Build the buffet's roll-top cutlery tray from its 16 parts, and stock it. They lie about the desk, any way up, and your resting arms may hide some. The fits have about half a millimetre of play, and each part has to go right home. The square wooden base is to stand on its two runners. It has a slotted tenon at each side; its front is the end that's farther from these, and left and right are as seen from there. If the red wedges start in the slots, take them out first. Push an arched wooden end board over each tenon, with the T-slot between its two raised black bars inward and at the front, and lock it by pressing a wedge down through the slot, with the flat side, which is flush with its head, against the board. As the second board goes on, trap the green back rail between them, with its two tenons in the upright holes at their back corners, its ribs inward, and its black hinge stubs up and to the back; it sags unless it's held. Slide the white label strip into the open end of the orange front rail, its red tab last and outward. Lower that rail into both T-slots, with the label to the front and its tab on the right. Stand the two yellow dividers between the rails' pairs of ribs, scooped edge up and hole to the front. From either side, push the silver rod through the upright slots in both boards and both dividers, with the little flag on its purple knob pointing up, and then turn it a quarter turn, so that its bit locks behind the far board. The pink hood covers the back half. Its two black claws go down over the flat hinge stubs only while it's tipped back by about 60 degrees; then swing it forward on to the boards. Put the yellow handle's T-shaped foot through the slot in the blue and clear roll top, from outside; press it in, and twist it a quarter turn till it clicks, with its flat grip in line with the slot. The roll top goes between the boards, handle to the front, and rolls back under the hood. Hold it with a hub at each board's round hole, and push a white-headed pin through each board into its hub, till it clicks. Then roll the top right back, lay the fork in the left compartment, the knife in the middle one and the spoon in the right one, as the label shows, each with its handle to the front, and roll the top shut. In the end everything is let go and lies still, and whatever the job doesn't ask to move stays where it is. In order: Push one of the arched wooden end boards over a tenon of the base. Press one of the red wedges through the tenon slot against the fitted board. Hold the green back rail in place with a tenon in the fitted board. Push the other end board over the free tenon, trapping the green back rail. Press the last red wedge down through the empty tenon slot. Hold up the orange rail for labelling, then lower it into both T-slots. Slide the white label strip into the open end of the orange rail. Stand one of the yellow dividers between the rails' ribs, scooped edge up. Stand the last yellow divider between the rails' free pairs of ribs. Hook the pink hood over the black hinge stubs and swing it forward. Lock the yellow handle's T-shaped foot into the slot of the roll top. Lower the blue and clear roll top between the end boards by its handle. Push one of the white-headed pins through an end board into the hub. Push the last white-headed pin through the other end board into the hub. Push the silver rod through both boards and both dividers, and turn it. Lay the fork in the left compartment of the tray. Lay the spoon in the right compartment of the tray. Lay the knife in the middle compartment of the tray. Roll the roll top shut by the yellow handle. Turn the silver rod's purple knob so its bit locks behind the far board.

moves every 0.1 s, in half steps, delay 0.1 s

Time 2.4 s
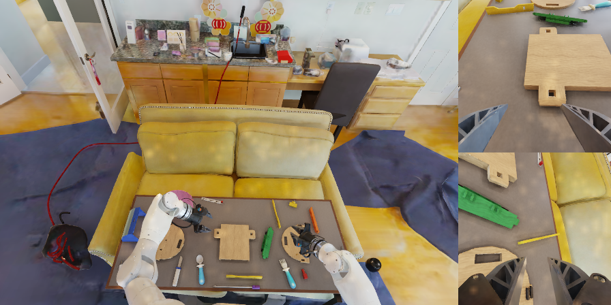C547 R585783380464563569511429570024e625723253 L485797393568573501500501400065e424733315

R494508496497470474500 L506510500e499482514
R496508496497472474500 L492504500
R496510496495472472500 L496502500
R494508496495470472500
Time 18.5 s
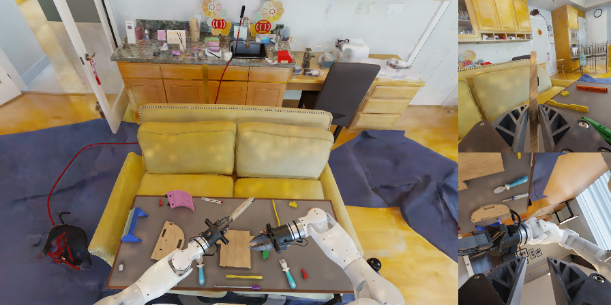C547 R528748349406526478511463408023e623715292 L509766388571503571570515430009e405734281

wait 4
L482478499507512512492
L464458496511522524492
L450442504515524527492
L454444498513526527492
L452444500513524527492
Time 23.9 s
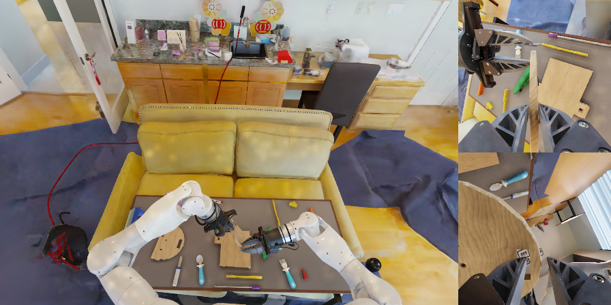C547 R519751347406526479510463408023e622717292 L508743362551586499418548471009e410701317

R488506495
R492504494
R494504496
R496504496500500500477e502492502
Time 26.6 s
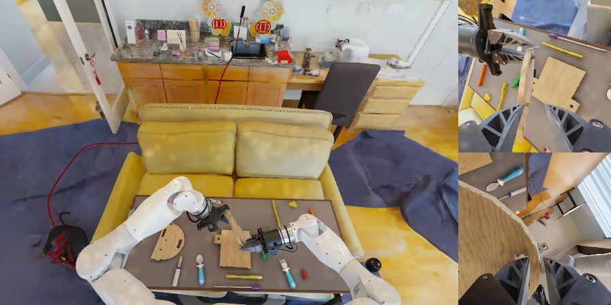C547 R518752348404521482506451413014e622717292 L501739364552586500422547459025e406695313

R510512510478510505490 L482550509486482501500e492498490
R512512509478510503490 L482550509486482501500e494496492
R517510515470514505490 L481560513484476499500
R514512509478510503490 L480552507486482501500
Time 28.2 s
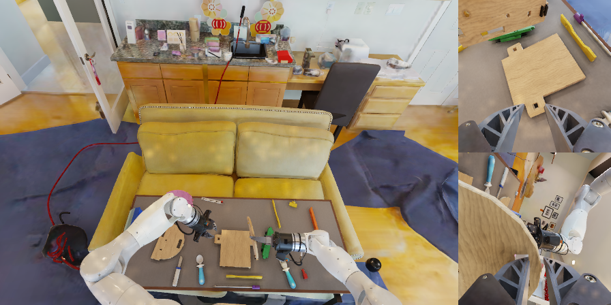C547 R532758360401502510495406465014e624720285 L489779373556583498465521409025e405705310

R523514511480510505490 L486550505486482501500
R529514517472516507490 L484560511484476499500
R525516511478512503490 L486552505486482501500
R522514507480510503490 L488548505486484501500
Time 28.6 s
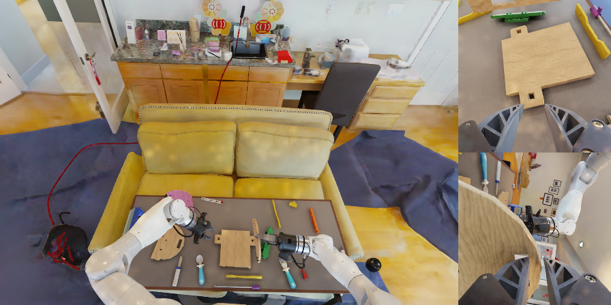C547 R537761363402501519496402482014e625720283 L486790376556583498479512403025e406708311

R527514511478514507490 L492550508486480499500
R524518509480512505490 L488554507486482499500
R514524505486506503490 L500542502492488500500
R510528504492504502490 L510534500496494500500
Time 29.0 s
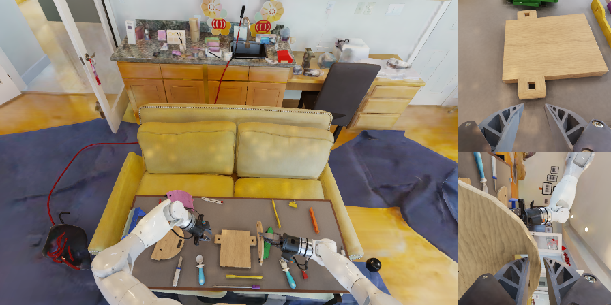C547 R542763366404501526498400495014e625719281 L484799378557582498491504400025e409712313

R504528500494502502490 L514528495496498500500
R502524498e496502510 L510524498496498500500
R502518500498502502490e499498512 L508520498e508518500
R502514502 L506518496498496500500e506518498
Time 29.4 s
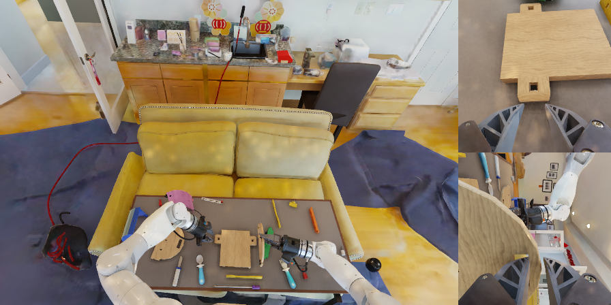C547 R544768366404501528499400498014e624721282 L486803378557582498494502400025e411714314

R502514500496500502490 L508516498
R502514502 L510514500498498500500
R502512502498502500490 L510514498
R500506500 L504510498
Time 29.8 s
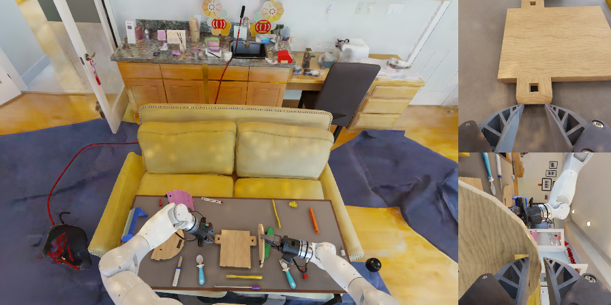C547 R544771367404500529499400500014e624721284 L488806378557582499496501400025e412716314

R498504496 L500508496
R498502498 L500506496
R500502498 L500504494
L500504494
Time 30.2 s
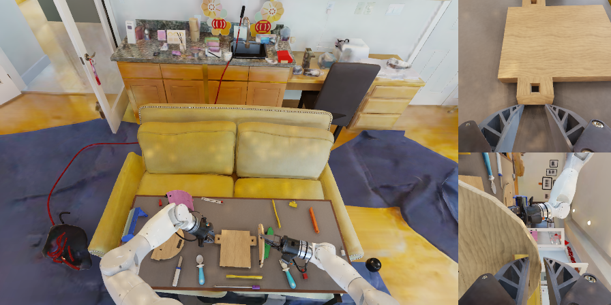C547 R544771367404501530499400500014e624722284 L488807378557582499496501400025e412717314

L502502496
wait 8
R496512500
R494522500
R492528500
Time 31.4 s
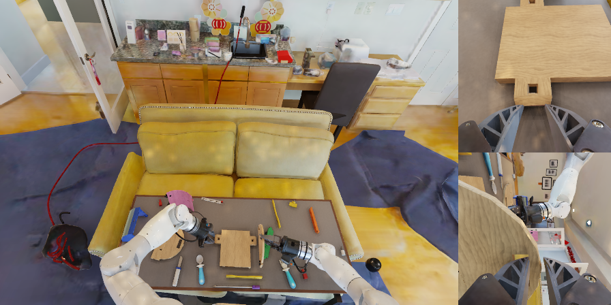C547 R544773367404500530499400500014e623722284 L488807378557582498496500400025e412717314

R494528500
R496522500
R496518500
R492508502
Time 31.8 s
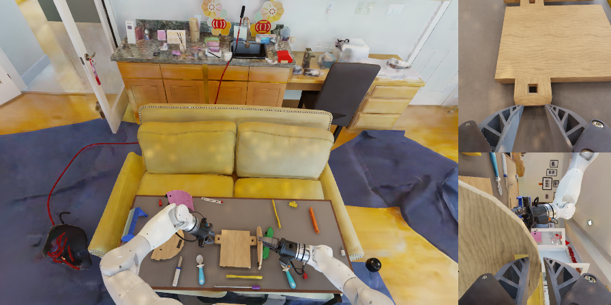C547 R543778367404501529499400500014e621725285 L488807378557582498496500400025e412717314

R486504501
R482500501
R480500501
R476500501
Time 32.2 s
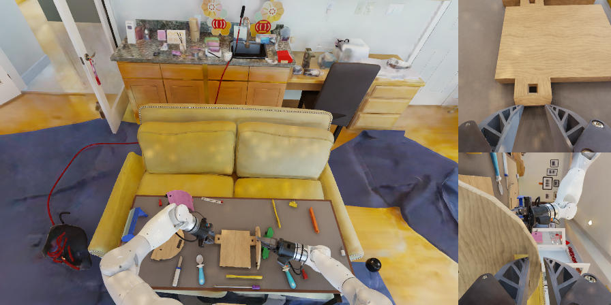C547 R541779367404501530499400500014e620726286 L488807378557582498496500400025e412717314

R476500501
R482500501e500496510
R486500501e500494510
R484500499
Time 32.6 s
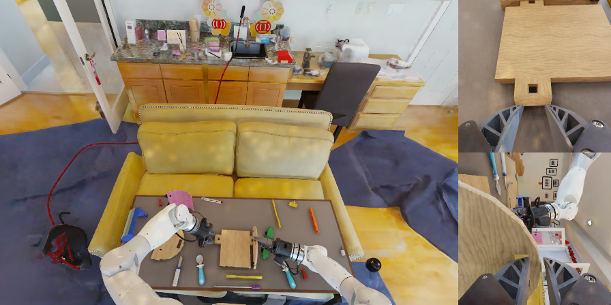C547 R537779367405500530500400500014e620726287 L488807378557582498496500400025e412717314

R482500501
R486500501
R488500501
R490500500
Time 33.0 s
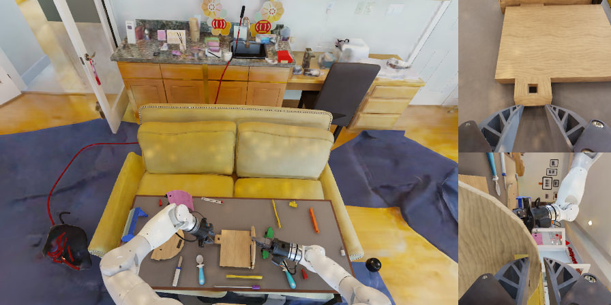C547 R535779367405500530500400500014e620726287 L488807378557582498496500400025e412717314

R488500501
R488500501
R492500500
R496500500
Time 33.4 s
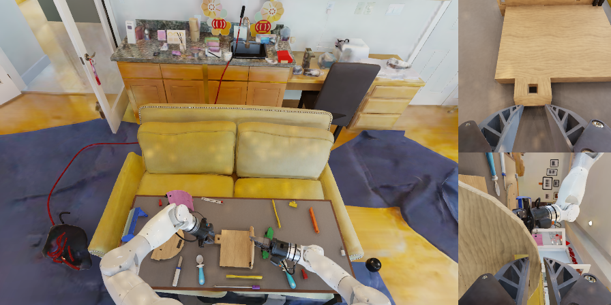C547 R533779367404500530500400500014e620726288 L488807378557582498496501400025e412717314

R496500500
R496500500
R496500500
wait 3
R498500500500500500514
R498500500500500500507
hold
R504500502
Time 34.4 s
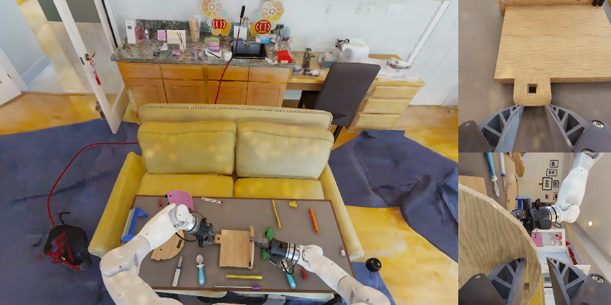C547 R532779367404500529500400500021e619727288 L488807378557582498496501400025e412717314

R504500502
R504500500
hold
R516500497 L490494500
R526500493 L480486501
R549502486 L462470504
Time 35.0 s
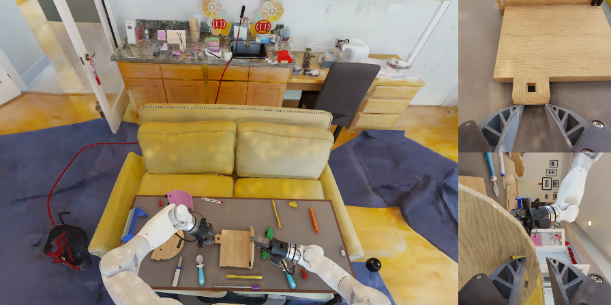C547 R534778367404500530500400500021e620726287 L487807377557582498496500400025e411716314

R565504479 L454458506
R565512473505502484515 L448452508500494502500
R553518468509504470515 L450450504500488504500
R540514464509504470510 L448448502500486504500
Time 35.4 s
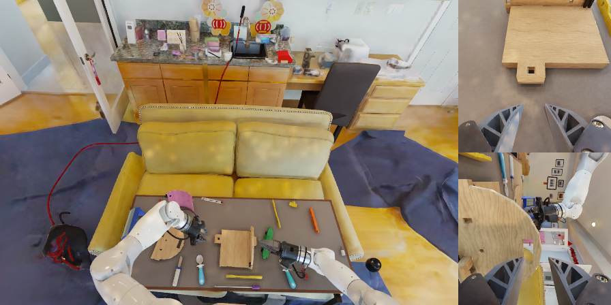C547 R546780363405507531492400497030e624721283 L477799377556583499499499400025e407712310

R533510468509504474500 L446448500500488506500
R525508475507504478500 L454454502500490506500
R527506475507502478500 L456452502500488504500
R529508473509502476500 L450450500500488504500
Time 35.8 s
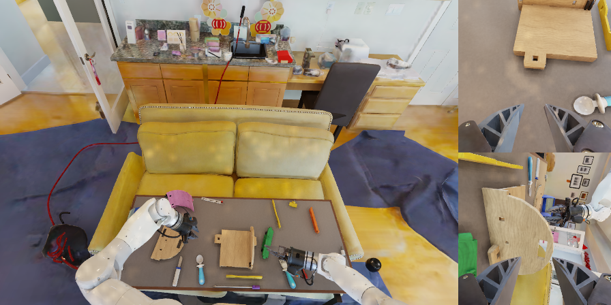C547 R553782357409523535473404492036e629711275 L467790377553585503508498400025e401707304

R529508475509504478500 L452452502502488506500
R527508473507504480500 L454452500502488506500
R531512471507502476500 L450450498500488506500
R529512473507502478500 L452452502500488504500
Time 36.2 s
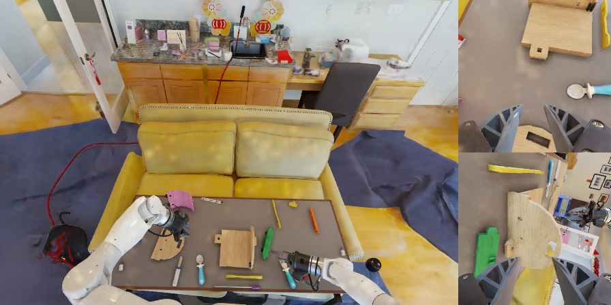C547 R559784353415535539457411487036e632702268 L457781376549587507517499401025e397702298

R527510473507504478500 L452452502500488504500
R531512469507504476500 L448450500500488506500
R529510471505502478500 L450452502502488506500
R527512473505502478500 L452452502500488506500
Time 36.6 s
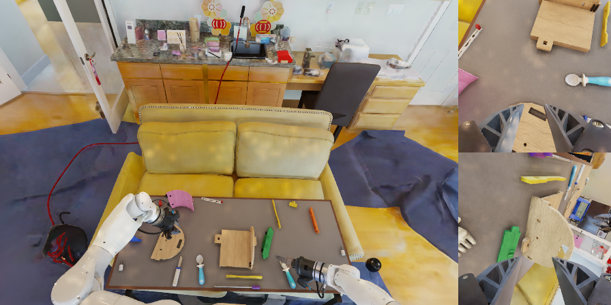C547 R566786348424547544442421483036e633694262 L447772376545589510525499403025e395698293

R531512473507504476500 L448450500500488506500
R529510471507504478500 L450450504502488506500
R533512466509504474500 L470472503502492504500
R538516462509504468500 L492488502
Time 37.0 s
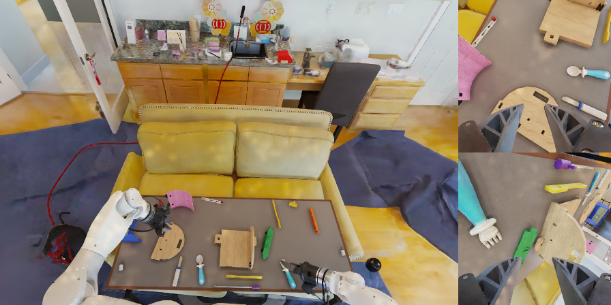C547 R572788344434557550428433481036e632686257 L437764375540591513532500405025e394696289

R542516458509504468500
R542514460511504467500 L498498502
R544516458510506465500 L498498502
R542516458510506465500 L498496502
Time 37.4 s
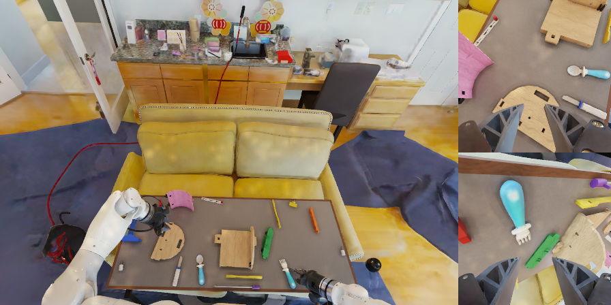C547 R582791337452566557413455479036e631677253 L437764375540591514533500406025e393695288

R540516458509506468500e492466504 L500496502
R540516460509506468500e494472510
R523510473503502480500 L498498502
R519510475503502484500 L498498502
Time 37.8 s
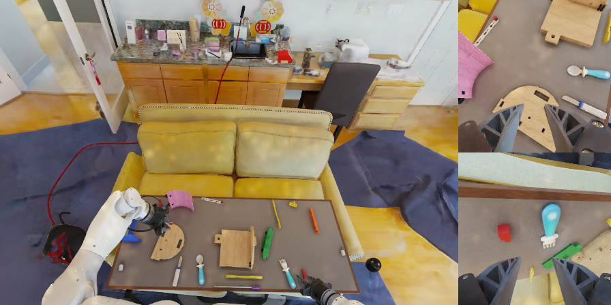C547 R591794330471571564404478481036e629671253 L437764375540591514533500406025e393695288

R529510479507502480500 L498496502
R527514473505504480500 L498496502
R515508483503502488500 L498498502
R506512492500500494500 L498498502
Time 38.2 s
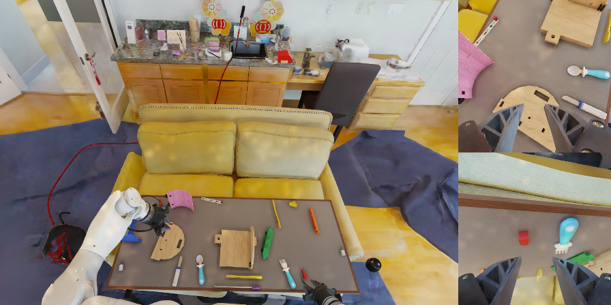C547 R596796326482571568402492482036e629671253 L437764375540591514533500406025e393695288

R510516498502500494500 L498496502
R510516498502500494500 L498496502
R510516496500500494500 L498498502
R508514498502500494500 L498498502
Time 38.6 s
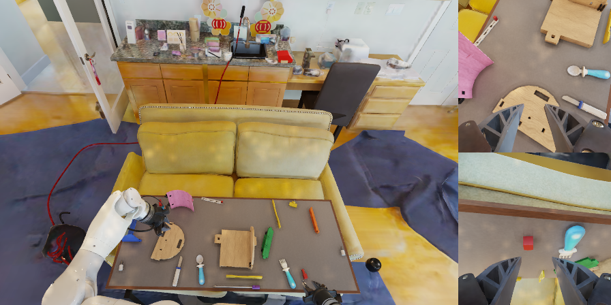C547 R598798326485571569402496483036e630673254 L437764375540591514533500406025e393695288

R510514498502502494500 L498496502
R510514498 L498496502
R506510498 L498498502
R502504498 L498498502
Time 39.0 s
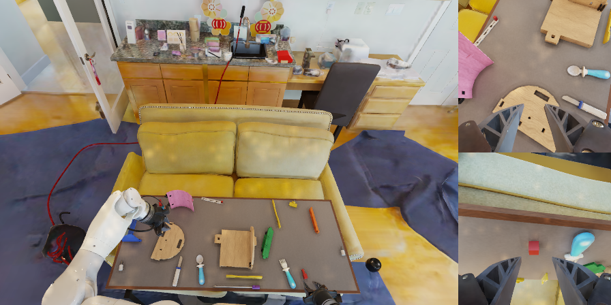C547 R600800326488571570401499484036e631676255 L437764375540591514533500406025e393695288

L498496502
L498496502
L498498502
L498498502
L498496502
L498496502
L498498502
L498498502
L498496502
L498496502
L498498502
R499518516 L498498502
R498534534500502498500 L498496502
R498532544 L498496502
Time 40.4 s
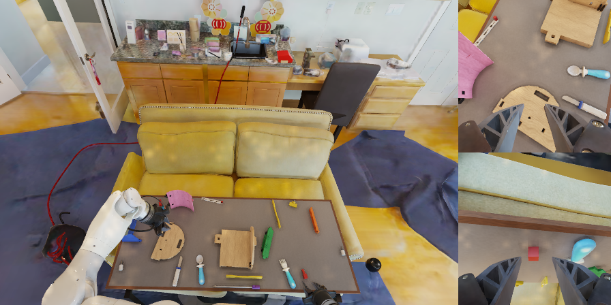C547 R599803327488572569401500483036e631678256 L437764375540591514533500406025e393695288

R498526540 L498498502
R501520528 L498498502
R501512522 L498496502
R503506516 L498496502
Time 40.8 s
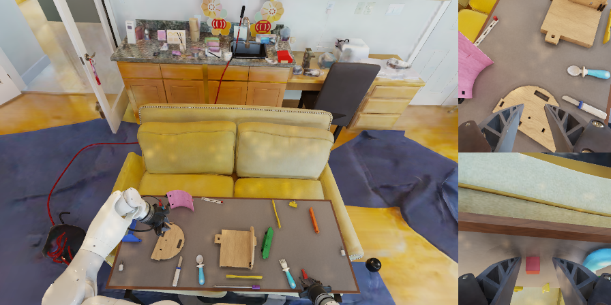C547 R598809333489571569401500484036e632686258 L437764375540591514533500406025e393695288

R503502514 L498498502
R502500510502500500464 L498498502
R502498508502500500464 L498496502
R500496506502500500478 L498496502
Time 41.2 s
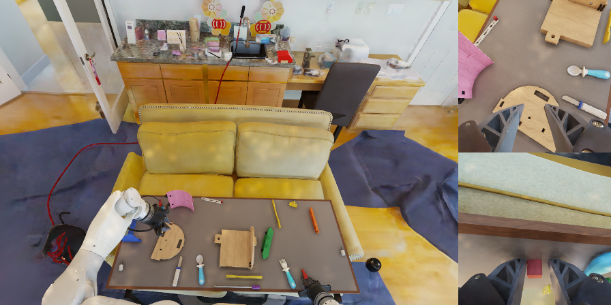C547 R598810334489571569401500484019e633687258 L437764375540591514533500406025e393695288

R500496506502500500485 L498498502
R500498506502500500485 L498498502
R500498506502500500485 L498496502
R500480504 L498496502
R500462504 L498498502
R500442506 L498498502
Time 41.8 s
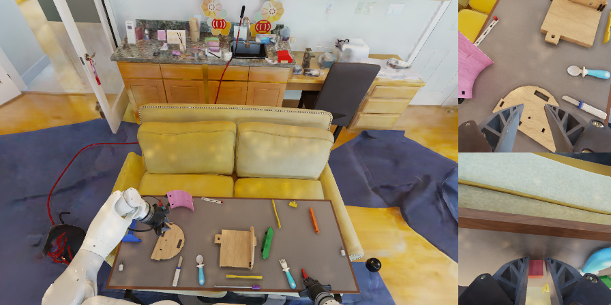C547 R598808334489571569401500484016e632685258 L437764375540591514533500406025e393695288

R498430508 L498496502
R498454508 L498496502
R498482508 L498498502
R498496504 L498498502
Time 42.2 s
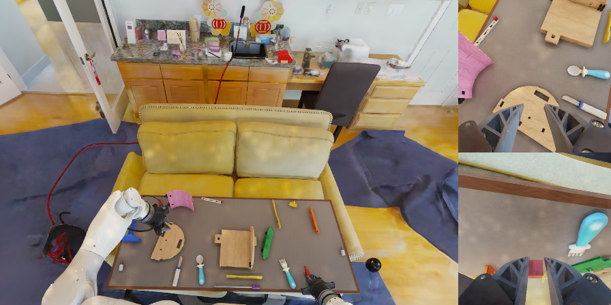C547 R598798334489571569401500484016e631676254 L437764375540591514533500406025e393695288

R500498506 L498496502
R502498506 L498496502
R502498506 L498498502
R502498506 L498498502
R500496506 L498496502
R500496506 L498496502
R500496506 L498498502
R502498506 L498498502
R502498506 L498496502
R502498504 L498496502
R500498504 L498498502
R500498504 L498498502
R491484512490512508490 L498496502
R481472519481522517490 L498496502
R469460531481522521490 L498498502
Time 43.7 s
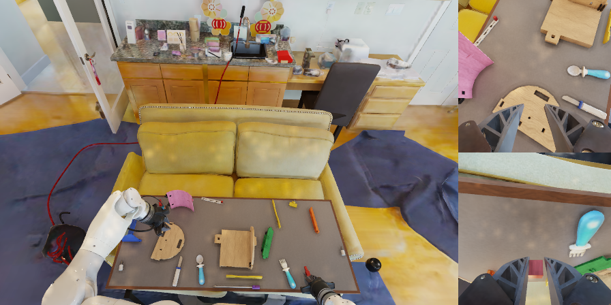C547 R598797334490575565401496490016e630675254 L437763375540591514533500406025e393695288

R469464529481522521490 L498498502
R467470534483522521490 L498496502
R466478536481522519490 L498496502
R462482538481522519490 L498498502
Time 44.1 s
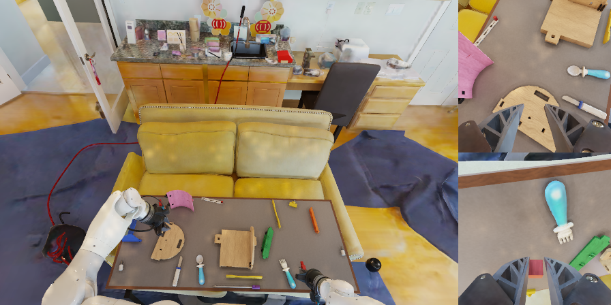C547 R592792338489583554402481509016e630675252 L437763375540591514533500406025e393695288

R462484540483524521490 L498498502
R466488538481524519490 L498496502
R468492536479522519490 L498496502
R466492540481522519490 L498498502
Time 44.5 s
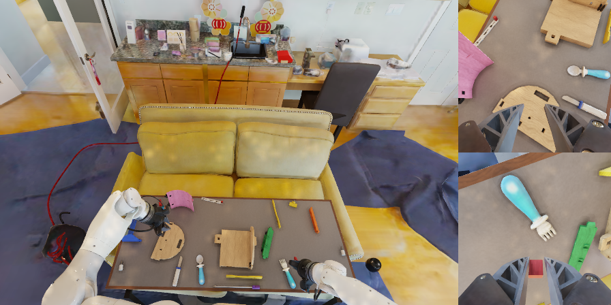C547 R584791344484589542409470530016e632684257 L437763375540591514533500406025e393695288

R470494537481524519490 L498498502
R468494536481524521490 L498496502
R468496536479524519490 L498496502
R468496536479524519490 L498498502
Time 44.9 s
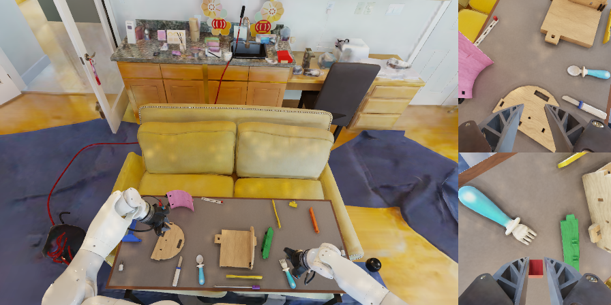C547 R577790350477592530421464550016e633694265 L437763375540591514533500406025e393695288

R466496538479526521490 L498498502
R470496535479526519490 L498496502
R468496536479524519490 L498496502
R468496536479524519490 L498498502
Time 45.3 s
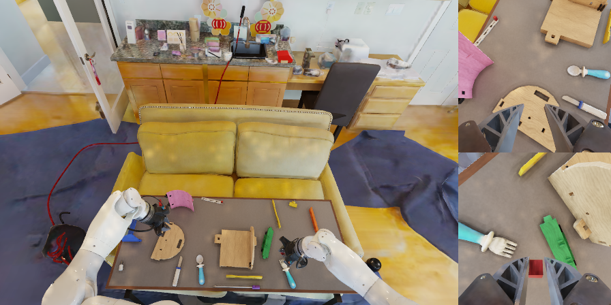C547 R569790355468593520437464569016e631704274 L437763375540591514533500406025e393695288

R468498536479524521490 L498498502
R467498534479524521490 L498496502
R469498533477526519490 L498496502
R465498534477526519490e474542539 L498498502
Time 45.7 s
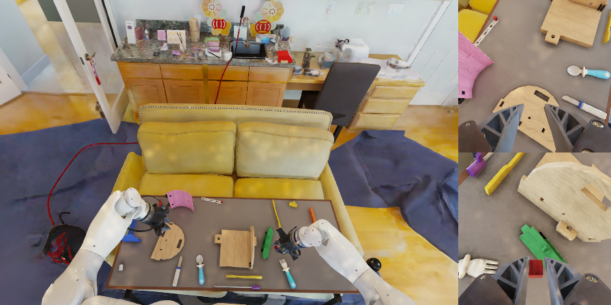C547 R562790361457590511456469584016e628711283 L437763375540591514533500406025e393695288

R465498534479524519490e474538535 L498498502
R465500530477524521490 L498496502
R467500530477524521490 L498496502
R467496534477526521490 L498498502
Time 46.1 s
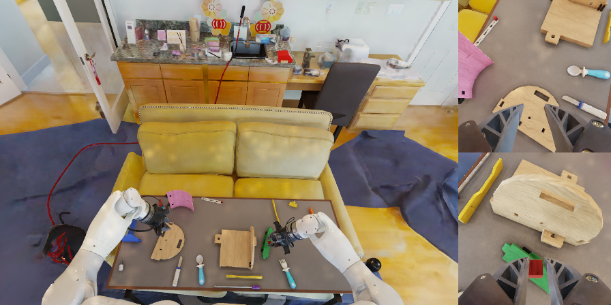C547 R554790367446584505475479594016e622718291 L437763375540591514533500406025e393695288

R467498532477526519490 L498498502
R465498532479524519490 L498496502
R465500528479522521490 L498496502
R481500517487514513490 L498498502
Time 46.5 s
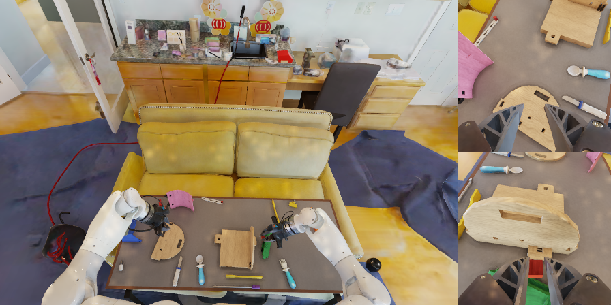C547 R547790373435576502495492600016e617723296 L437763375540591514533500406025e393695288

R484508509492508504490 L498498502
R480514505494504504490 L498496502
R476516503496504504490 L498496502
R484516501 L498498502
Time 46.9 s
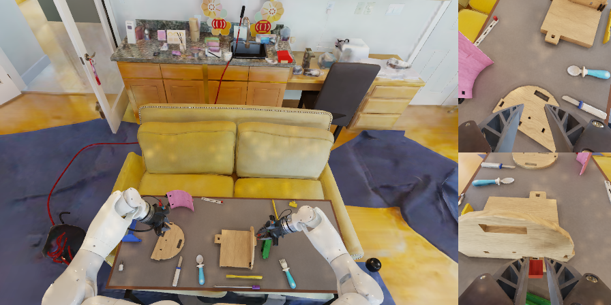C547 R543791375432573502501497600016e614725299 L437763375540591514533500406025e393695288

R484512501496502502490 L498498502
R486510501 L498498502
R488510501496502502490 L498496502
R486510501496504504490 L498496502
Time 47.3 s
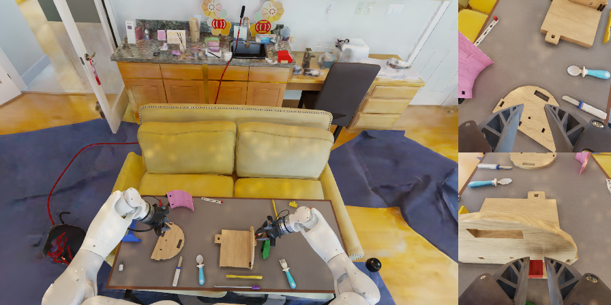C547 R541793376431572502502499600016e613727300 L437763375540591514533500406025e393695288

R488510501 L500498502
R494506500e500494504
Re502492504
hold
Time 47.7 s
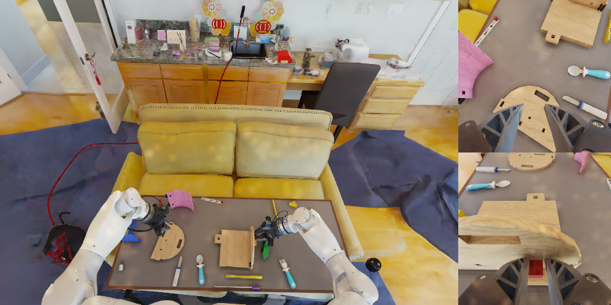C547 R539795376429571502504501600016e612727300 L437763375540591514533500406025e393695288

hold
hold
R498504500502500502490
R494510498
R496514494
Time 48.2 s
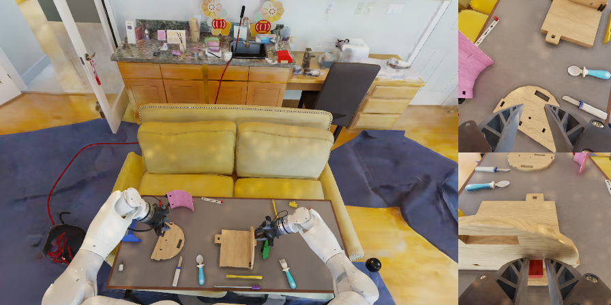C547 R539795376429570503504500600016e612727300 L437763376540591514533500406025e393695288

R494510496
R494510498
R496512498
R498516498
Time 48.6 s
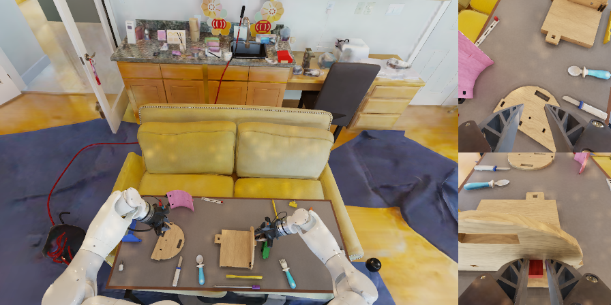C547 R538797376429570503504500600016e612728300 L437763376540591514533500406025e393695288

R498516496
R498518496
R500518498
R500516498
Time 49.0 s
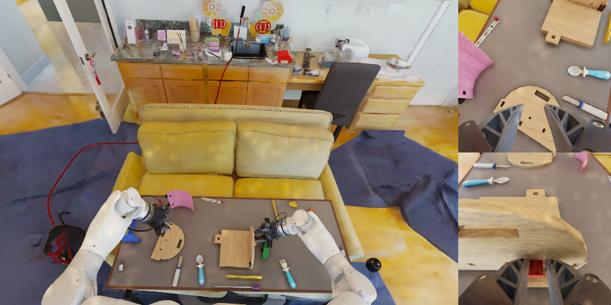C547 R538799376429570503504500600016e611728300 L437763376540591514533500406025e393695288

R500518498
R500520498
R502520498
R502516498
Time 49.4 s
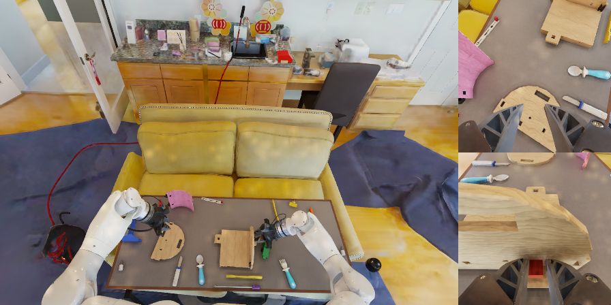C547 R537801376428570503503499600016e611729301 L437763376540591514533500406025e393695288

R502512498
R502512498
R502512498
R502512498
R502512498
R502512498
R502512498
R502512498
R502512498
R502512498
R502512498
R502512498
R502512498
R502506498
R502500500
R502502500500502500514
